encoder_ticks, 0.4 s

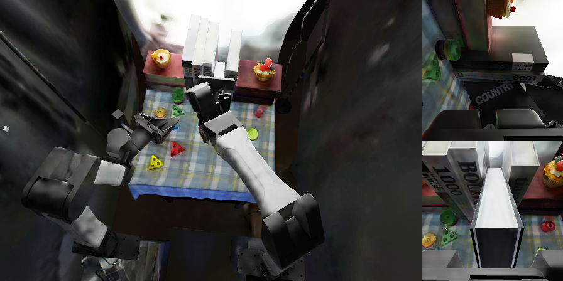R joints 35 105 87 -33 24 26, 401 -30 143, 69 0 -72, 1 -100 1, 31. L joints -8 107 26 75 24 -88, 387 89 116, 84 -53 -10, 9 -4 99, 0. Camera 66 -47 866, 34 2 -94, 11 -99 2
2449,3242,3032,1669,2317,2349,31,1961,3268,2345,2899,2325,1045,0

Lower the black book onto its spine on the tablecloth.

2544,3109,2665,2043,2457,2337,21,1985,3246,2344,2872,2381,1056,0
